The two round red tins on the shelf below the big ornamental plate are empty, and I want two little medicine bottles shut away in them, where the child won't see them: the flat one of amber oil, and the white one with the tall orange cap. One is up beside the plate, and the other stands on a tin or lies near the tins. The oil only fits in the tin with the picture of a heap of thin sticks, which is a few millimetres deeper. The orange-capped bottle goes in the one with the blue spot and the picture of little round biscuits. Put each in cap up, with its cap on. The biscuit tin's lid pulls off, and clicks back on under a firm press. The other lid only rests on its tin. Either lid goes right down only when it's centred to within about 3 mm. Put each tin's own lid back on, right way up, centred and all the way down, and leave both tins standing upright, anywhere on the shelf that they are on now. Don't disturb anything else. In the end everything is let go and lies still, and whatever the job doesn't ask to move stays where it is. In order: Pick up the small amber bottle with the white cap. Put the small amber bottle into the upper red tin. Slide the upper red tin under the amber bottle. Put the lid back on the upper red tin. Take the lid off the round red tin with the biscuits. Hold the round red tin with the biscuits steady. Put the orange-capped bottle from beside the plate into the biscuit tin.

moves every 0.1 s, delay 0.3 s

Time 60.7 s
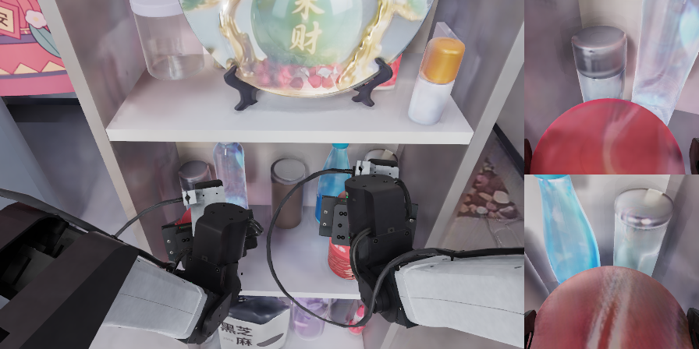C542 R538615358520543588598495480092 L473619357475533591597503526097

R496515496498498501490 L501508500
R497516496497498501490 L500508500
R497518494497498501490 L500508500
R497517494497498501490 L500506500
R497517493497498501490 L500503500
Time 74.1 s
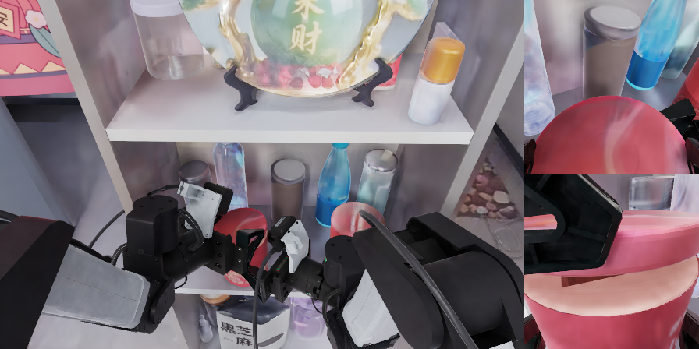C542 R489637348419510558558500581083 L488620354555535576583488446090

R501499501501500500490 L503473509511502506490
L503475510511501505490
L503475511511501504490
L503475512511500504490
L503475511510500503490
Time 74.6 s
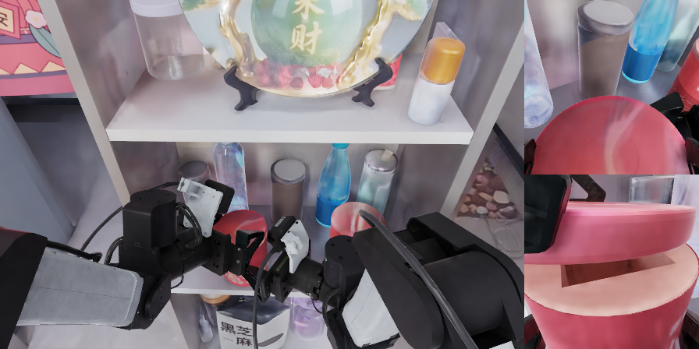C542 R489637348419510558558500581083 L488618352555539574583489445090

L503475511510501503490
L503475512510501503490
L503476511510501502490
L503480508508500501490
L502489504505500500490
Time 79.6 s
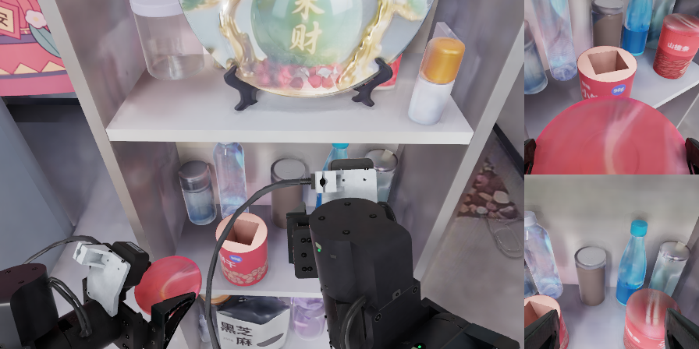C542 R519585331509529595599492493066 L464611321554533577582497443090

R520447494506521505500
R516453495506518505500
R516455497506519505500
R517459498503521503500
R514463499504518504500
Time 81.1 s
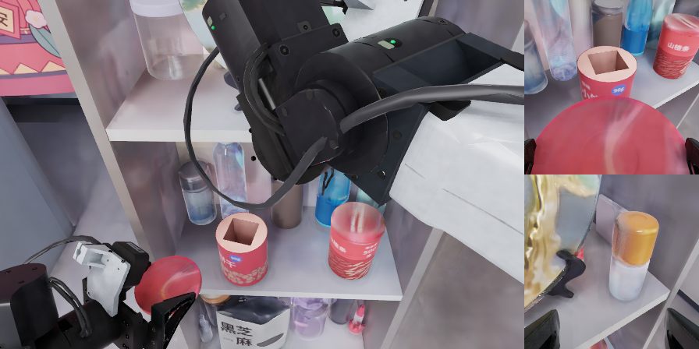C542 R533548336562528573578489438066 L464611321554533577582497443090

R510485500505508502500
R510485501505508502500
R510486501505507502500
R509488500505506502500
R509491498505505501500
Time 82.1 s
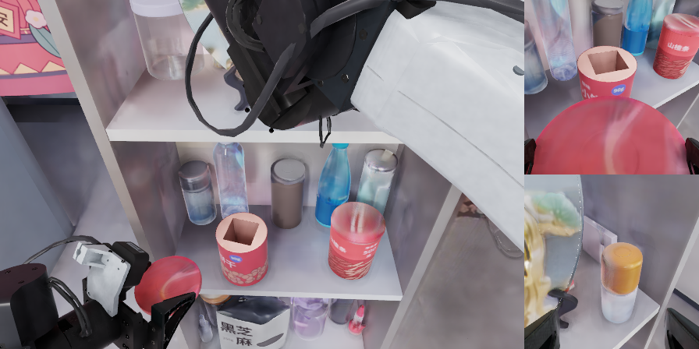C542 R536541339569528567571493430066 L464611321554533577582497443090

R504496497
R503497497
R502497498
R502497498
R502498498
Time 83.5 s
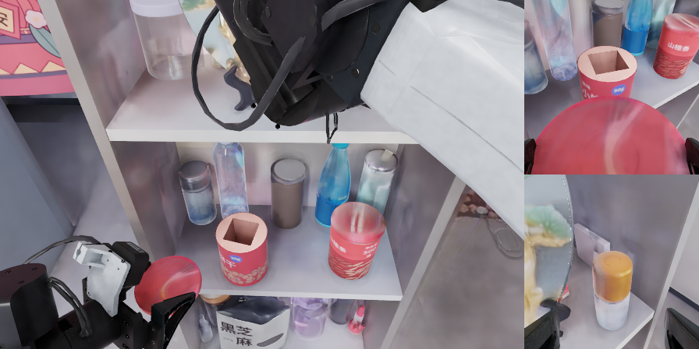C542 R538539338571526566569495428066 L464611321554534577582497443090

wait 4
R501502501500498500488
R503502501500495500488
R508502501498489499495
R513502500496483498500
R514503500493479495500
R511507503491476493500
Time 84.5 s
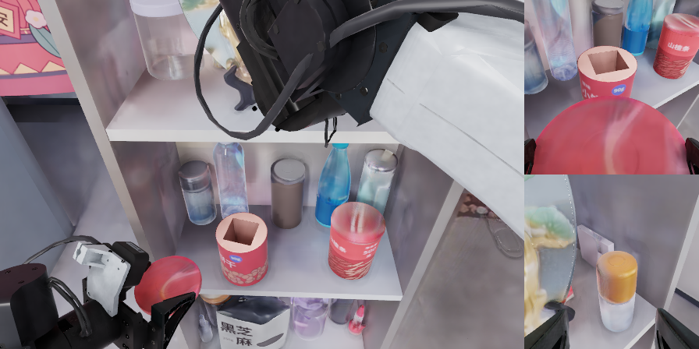C542 R538540339569525568570500429054 L464611321554534577582497443090

R505511510491478493500
R500513516491481494500
R497512520492485496500
R496509521495489497500
R495507517497492499500
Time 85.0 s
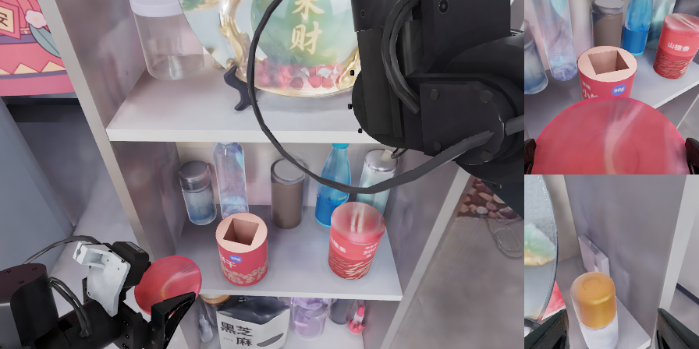C542 R546538338556524580582501443054 L464611321554534577582497443090

R495508517497494499500
R495509518497495499500
R496508519497496500500
R496507518498496500500
R496503517499496501500
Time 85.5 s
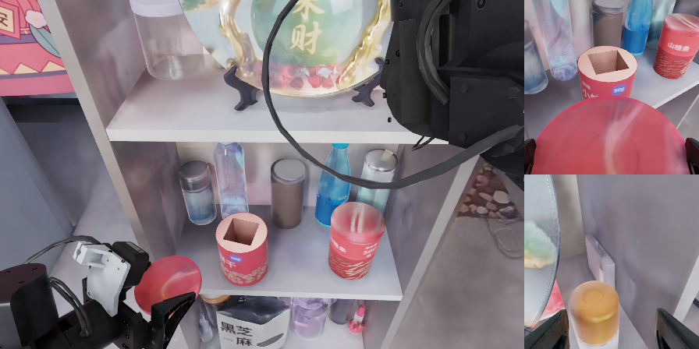C542 R548540342550525583586496449054 L464611321554534577582497443090

R496499515500496501500
R496498514500497501500
R496498514500497501500
R495499512500497501500
R494499510500497501500
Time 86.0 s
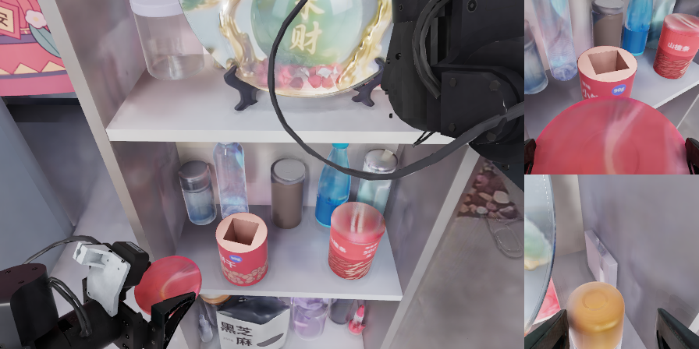C542 R549542345550527582586495450054 L464611321554534577582497443090

R494499509501497501500
R494499509501497501500
R494500509500497501500
R495500508
R497500505
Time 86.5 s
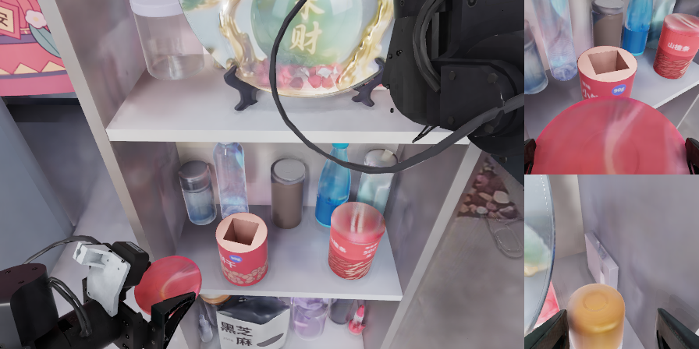C542 R550541346549527583586495450054 L464611321554534577582497443090

R499500502
R500499500
hold
hold
hold
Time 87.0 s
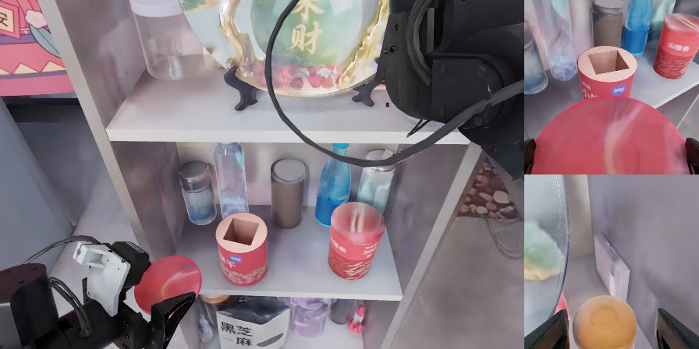C542 R548542348547528584588496452054 L464611321554534577582497443090

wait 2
R500501501
R500500503
R500500503500500499475
R500501502500500499475
R500501501500500500488
R500501501500500500492
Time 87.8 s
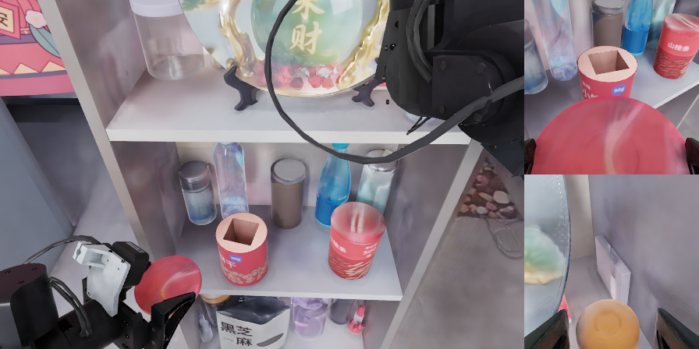C542 R548541349547527584588496452048 L464611321554534577582497443090

R500500501500500500492
R500500501500500500492
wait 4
R499498500
R497496499
R496491496
R496487493
R491485484
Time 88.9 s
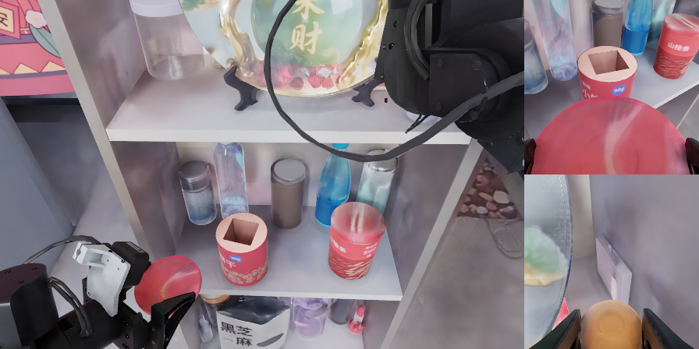C542 R548541349547528584588495452038 L464611321554534577582497443090

R488486475
R481491465503499501490
R481489455505499502490
R491491461505501502490
R493504467504498502490
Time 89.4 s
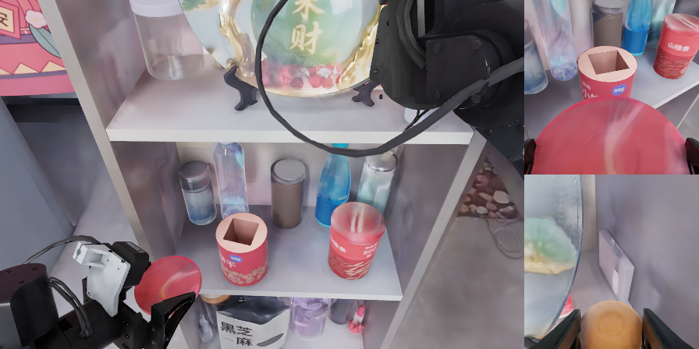C542 R545541347546530583588492454038 L464611321554534577582497443090

R490521471502495501490
R486525473500493500490
R483527475500489500490
R481528477501487501490
R479532478500485500490
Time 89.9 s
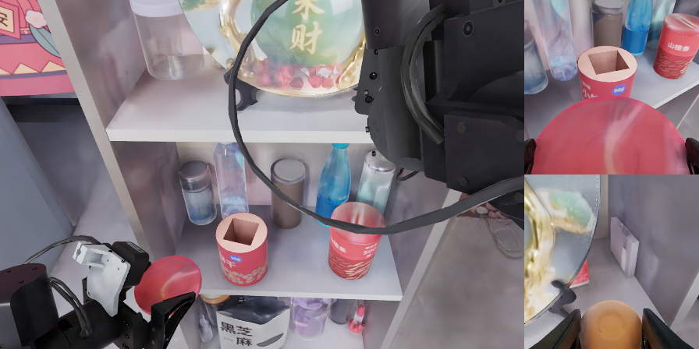C542 R538542335540528587591494459038 L464611321554534577582497443090

R476535482500483500490
R475538484499481499490
R476536485499482499490
R475538488499481499490
R474539490499481499490
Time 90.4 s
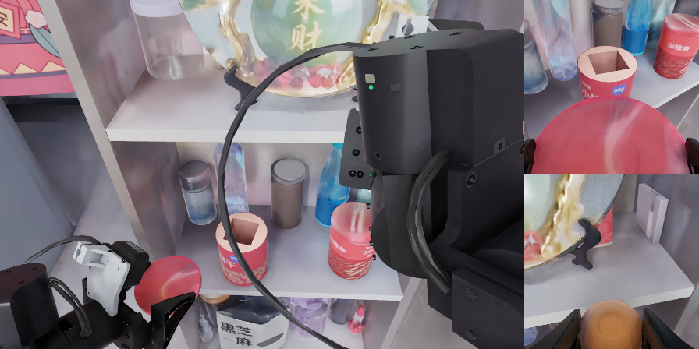C542 R531554328526527593596497474038 L464611321554534577582497443090

R477537490498482498490
R475538491498481498490
R474537492500480499490
R477535492499481499490
R476539492498481499490
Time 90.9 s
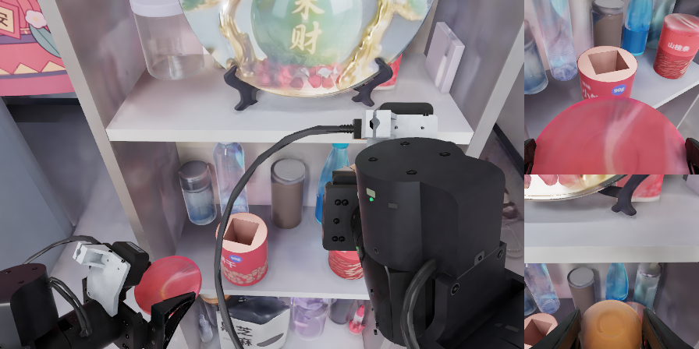C542 R523569325507528596600497494038 L464611321554534577582497443090

R475540494499480499490
R478541495498482499490
R478548495496482497490
R476547494497481498490
R478543494498482498490
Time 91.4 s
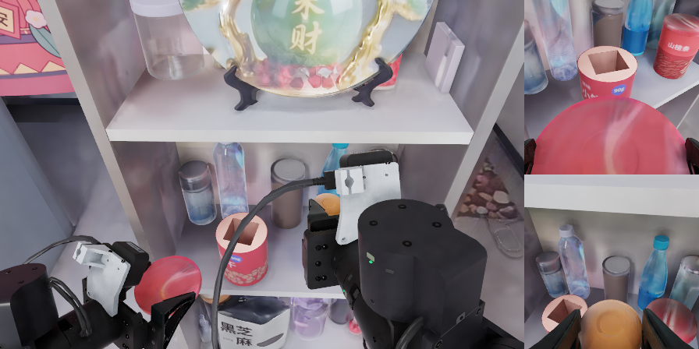C542 R514581324485525596599498516038 L464611321554534577582497443090

R480541494497483498490
R481535495497485498490
R483531495498487498490
R487524493498489499490
R490518496498492499490
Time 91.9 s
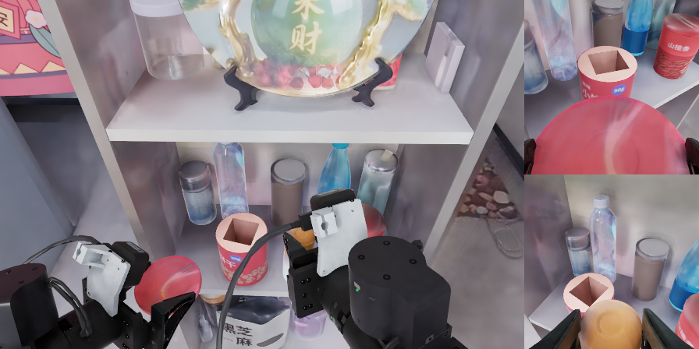C542 R507595324467526591594498535038 L464611321554534577582497444090

R492512499498495499490
R493509502499497499490
R493503504
R493497505502498501490
R492493506502498501490
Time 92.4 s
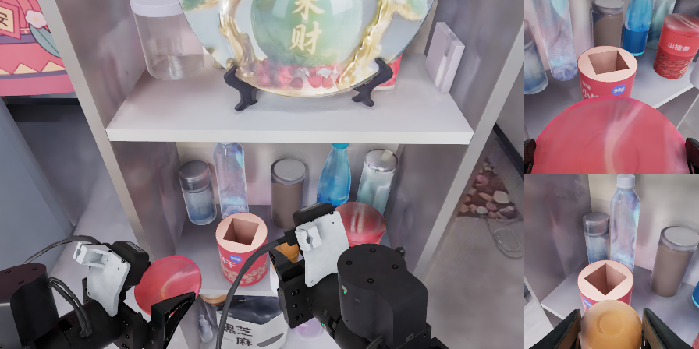C542 R503603324459529586590498544038 L464611321554534577582497444090

R492492507502498501490
R493492506502498501490
R495494503
R497495500
R497495500
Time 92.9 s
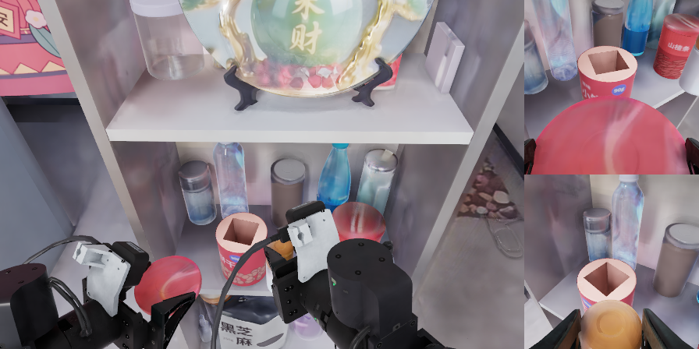C542 R501604326458530586589497545038 L464611321554534577582497444090

R498495500
R498495500
R498495500
R499496500
R499497500
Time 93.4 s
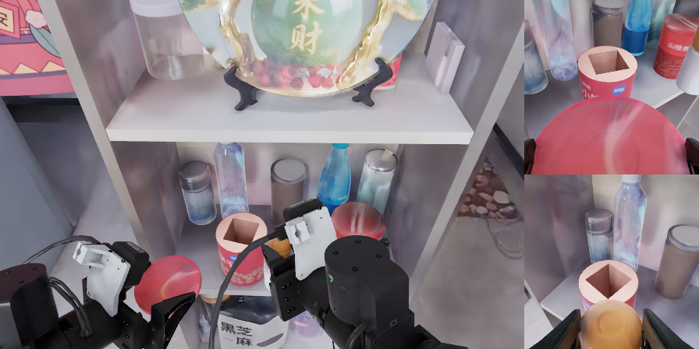C542 R500604327457530585589497545038 L464611321554534577582497444090

R500498500
hold
hold
hold
hold
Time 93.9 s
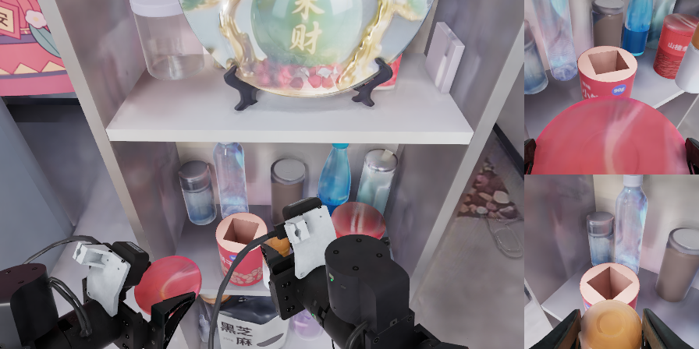C542 R500604327457529585589497546038 L464611321554534577582497444090

R497498503
R494497505
R489497514
R485502521
R483506525
R483507525
R484509524
R485510523
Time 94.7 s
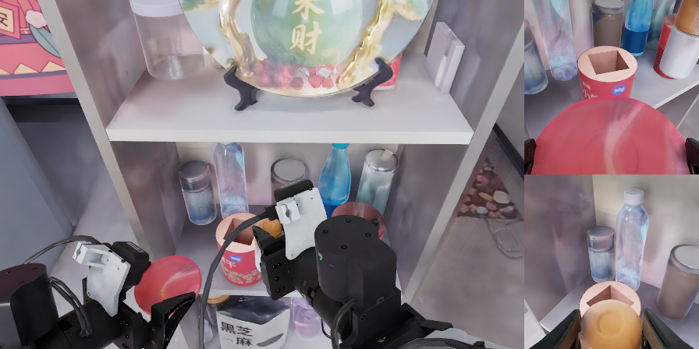C542 R496600334456526586589498546038 L464611321554534577582497444090

R485511522497500499490
R486512520497500499490
R490511513497500499490
R492511511497500499490
R492511511497500499490
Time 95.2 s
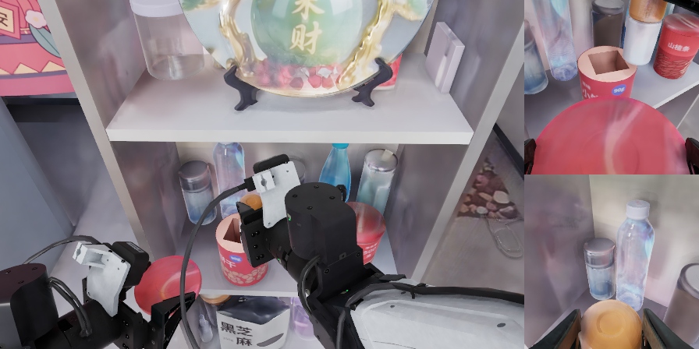C542 R490600345456526586589498546038 L464611321554534577582497444090

R492512511497500499490
R493513506497500498490
R494513505497500498490
R494512505497500498490
R494512507497500498490
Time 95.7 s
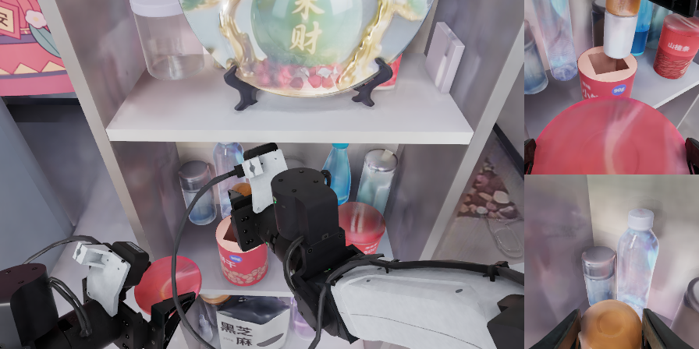C542 R487600350456525586589498546038 L464611321554534577582497444090

R495513506497500498490
R495513505497500499490
R495513504497500499490
R496513502497500498490
R497512500497500498490
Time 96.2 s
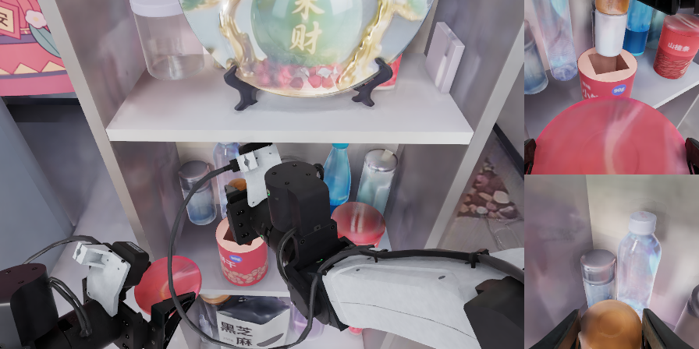C542 R486600352456525586589497546038 L464611321554533577582497444090

R498512499497500499490
R498512499497500499490
R498512499497500499490
R498510499497500499490
R499506499
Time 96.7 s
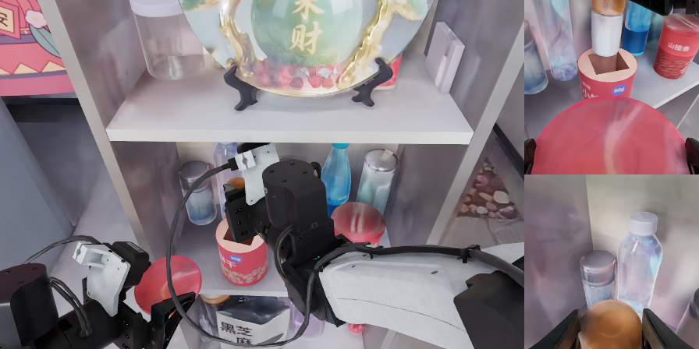C542 R485600353456526586589497546038 L464611321554533577582497444090

R499502500
hold
hold
hold
hold
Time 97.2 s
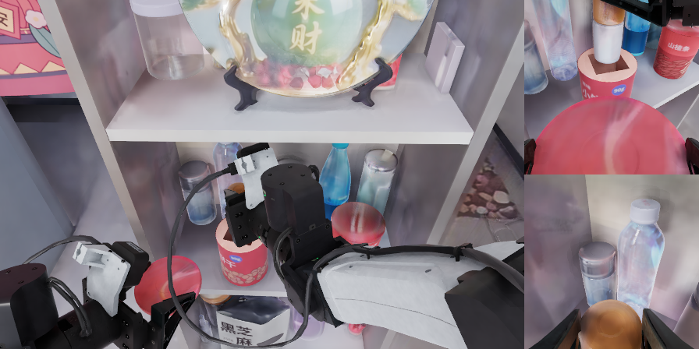C542 R485603353457528586589497546038 L464611321554533577582497444090

R499501499
R499503499
R498506499499500500490
R498509499
R498510499499500499490
R499510499
R499510499499500499490
R499511498
R501513496500500500490
R502514494501500501490
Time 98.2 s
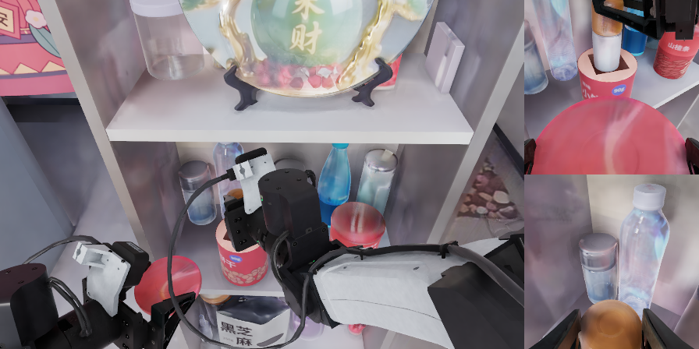C542 R485607353457531585589498546038 L464611321554533577582497444090

R504521492
R505532489499500499490
R505537490
R504537491497500498490
R504531492497500498490
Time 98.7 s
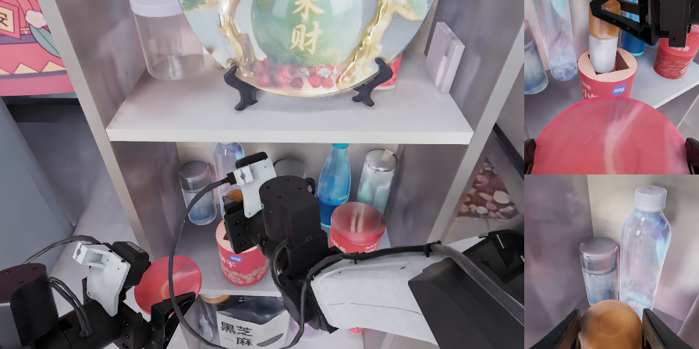C542 R484608354456526586589498546038 L464611321554533577582497444090

R503522493
R503519493
R503518494
R502520494
R502521494
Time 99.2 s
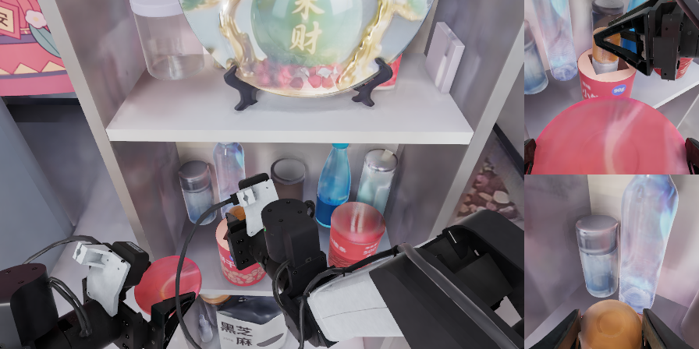C542 R485617353456527586589498546038 L464611321554533577582497444090

R502518494
R502515495
R502514496
R502512496
R502509496
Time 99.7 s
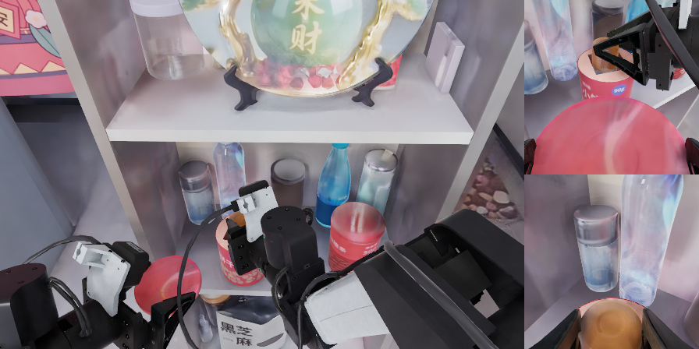C542 R484621353456527586589498546038 L464611321554533577582497444090

R502505496
R502504496
R502505495
R502506495
R502505496
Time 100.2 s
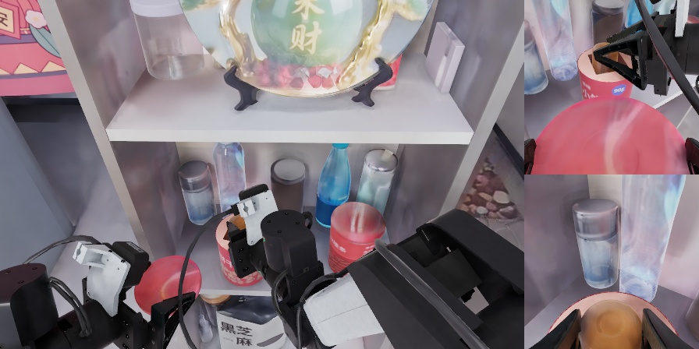C542 R484623353456528585589498546038 L464611321554533577582497444090

R501502498
hold
hold
hold
R500499500500500500514
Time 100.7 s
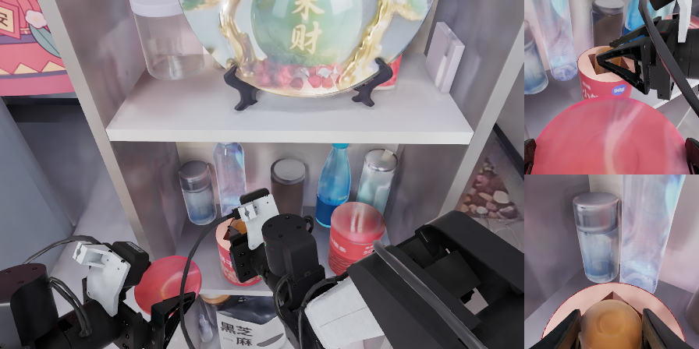C542 R485624352456529585589498546038 L464611321554533577582497444090

R500499500500500500506
hold
hold
hold
hold
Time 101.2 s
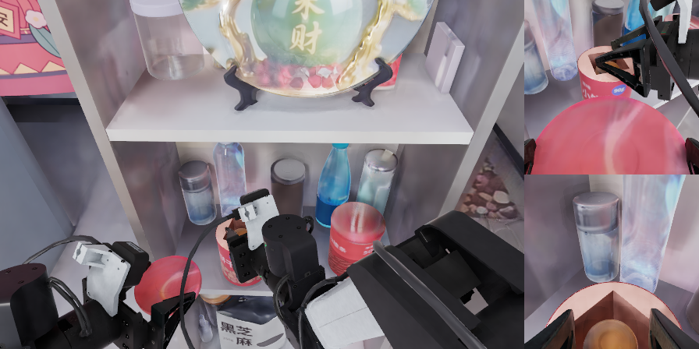C542 R485624352456529585589498546045 L464611321554533577582497444090

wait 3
R500496500
R500494500
R503488495
R506482490
R512478479
R517477471503500502500
R513483477
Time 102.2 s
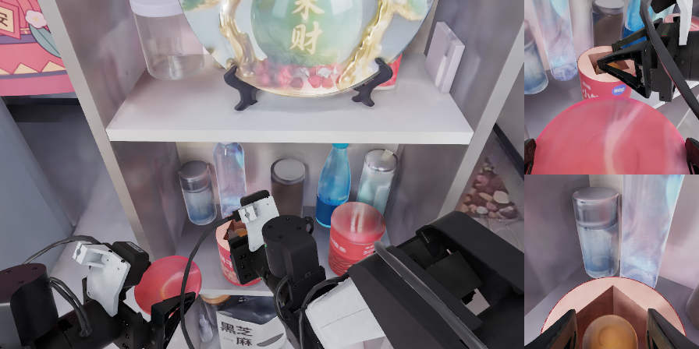C542 R485625351456531585589498546044 L464611321554533577582497444090

R513495477503500502540
R514504474504500502540
R514509475502500501533
R518511477502500501514 L504500501500499500490
R523510478504501502507 L507500502500497500490
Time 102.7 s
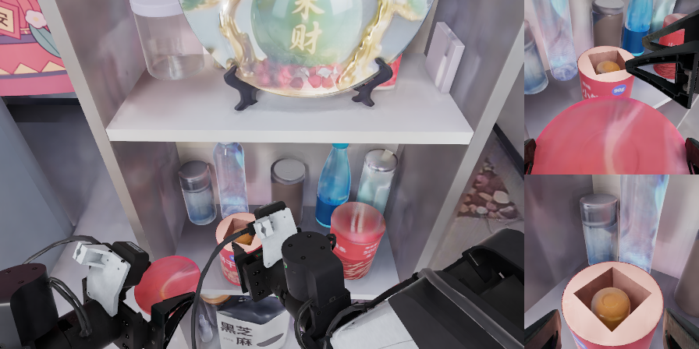C542 R491621341456527585589498546074 L464611321554533577582497444090

R524513480 L508501503500496501490
R529512483 L514504504499493501490
R537504487 L517505507499489501490
R535493489 L516509506497487501490
R532477491 L513514507495484501490
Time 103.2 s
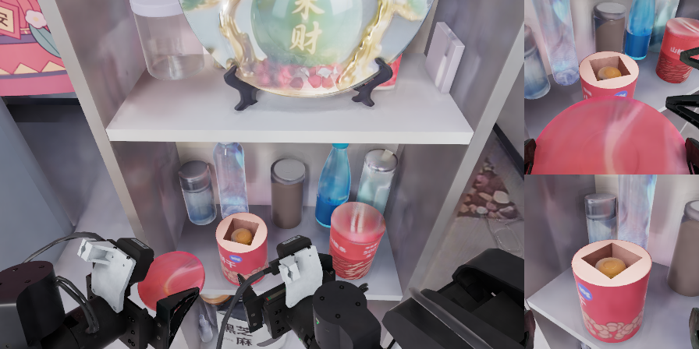C542 R498624330456521587589498546097 L466610323552532579583499445090

R530476491501497499500 L511514508496482502490
R530478491499497499500 L510512508497483502490
R519481494501496499500 L503509507497485502490
R513486494501496499500 L502506511499486501490
R511493493499496498500 L505501515500488501490
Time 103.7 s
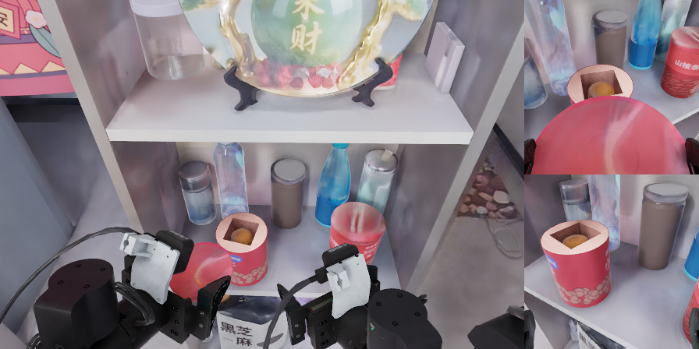C542 R515621325459527587591499542097 L477610326542533584589502455090

R513494493499497498500 L508500515500490501490
R508492496 L505498514501492500490
R504495498 L503499513501494500490
R502498498 L502500511500496500490
R503499499 L504499510
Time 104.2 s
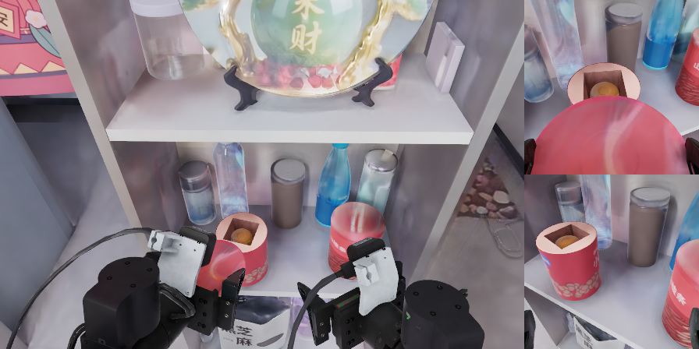C542 R519618323458528586590499544097 L480612329532534588593503465090

R503499499 L505498508
R503499499 L505499507
R502498499 L505500507
L505500505
L504501502
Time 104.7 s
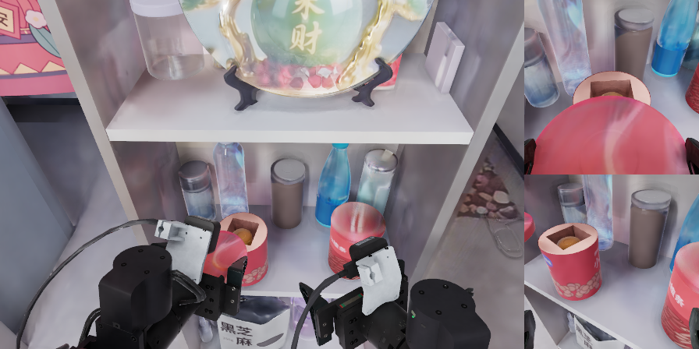C542 R520617323457528586589498545097 L480612333529534589595503468090

L503500500
L503500500
L503500500
L503500500
L503500500
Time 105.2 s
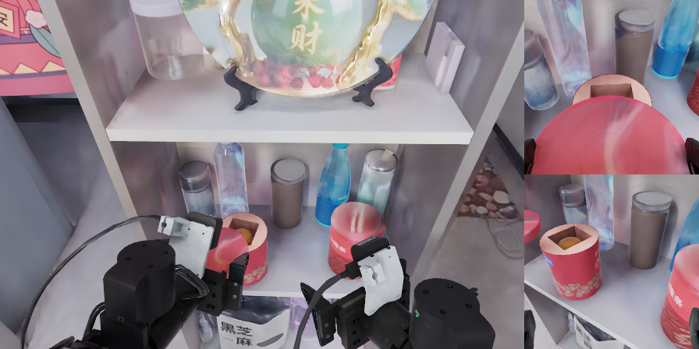C542 R520617323456528585589498546097 L481612335529534589595503468090

hold
hold
hold
hold
L502500505
L503500509
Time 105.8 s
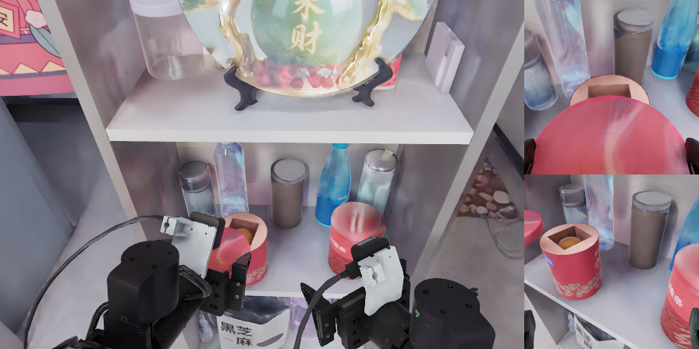C542 R520617323456528585589498546097 L481612335528534590595503469090

L506500519
L507500526
L509500532
L510501533
L509502531
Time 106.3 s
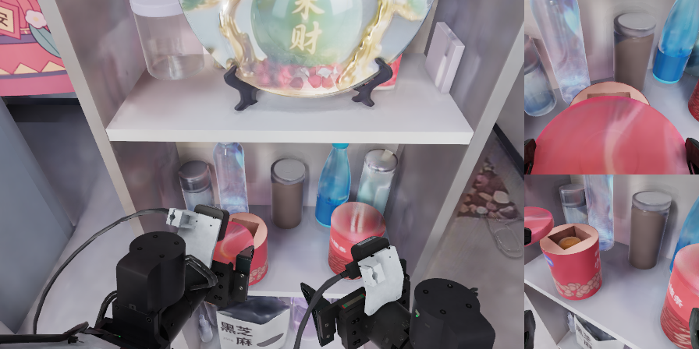C542 R520617323456528585589498546097 L483612339528534590595503469090

L507503527
L503503516
L500504508
L498506504
L498508503
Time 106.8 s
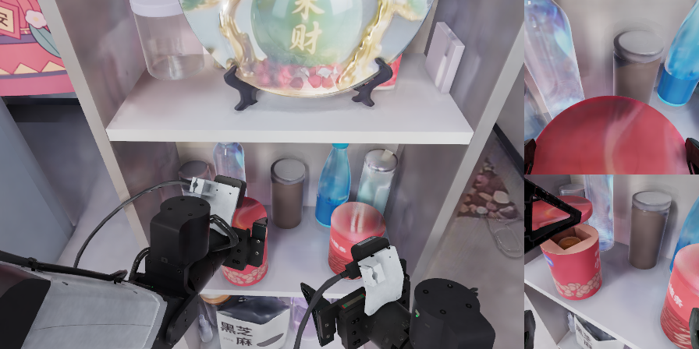C542 R520617323456528585589498546097 L488611352528533590595503469090

L497509502
L497510501
L497511501
L497514500
L496515499
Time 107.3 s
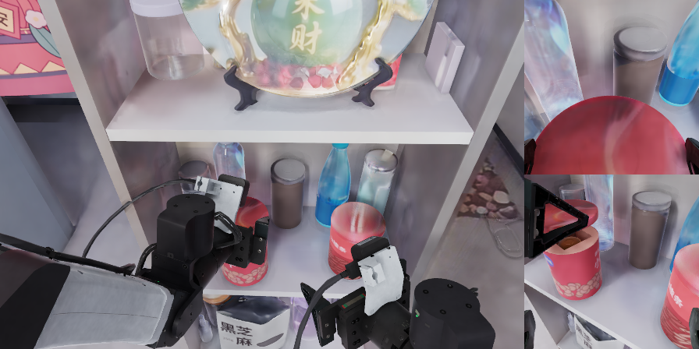C542 R520617323456528585589498546097 L489613354528534590595503469090

L496514498
L495514497
L495515497
L495516496
L495516495
